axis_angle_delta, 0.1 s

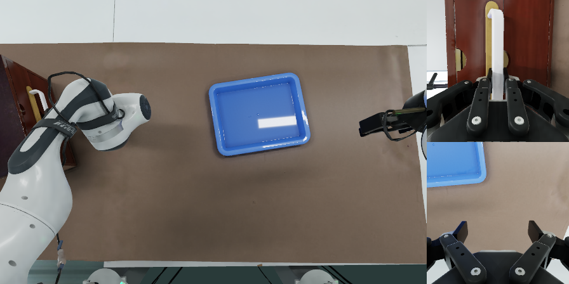R 542 -400 305, -12 -2 -99, 7 -100 1, 88. L 612 500 132, -3 96 -28, 11 -28 -95, 18. Camera 455 -12 838, 11 0 -99, 0 -100 0

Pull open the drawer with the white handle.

left position: 1.7 -4.4 -0.3; rotation: -0.86 -0.30 0.40 0.5; gripper: 0.0
